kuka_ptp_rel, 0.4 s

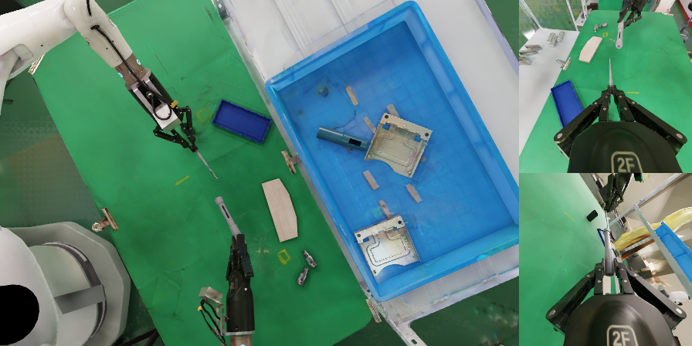R joints 52 -50 -16 32 -56 -89 -86, 402 -105 118, 35 90 -25, 57 0 82, 20. L joints -81 33 54 -54 58 82 5, 392 176 128, 16 -74 -65, -98 -21 0, 7. Camera 500 -25 1256, 3 5 -100, 91 -41 0

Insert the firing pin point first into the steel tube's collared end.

R: GRIP(0.0)
L: PTP_REL {A1 -3.11, A2 2.09, A3 1.21, A4 0.68, A5 1.75, A6 2.64, A7 -0.05}
L: GRIP(0.0)
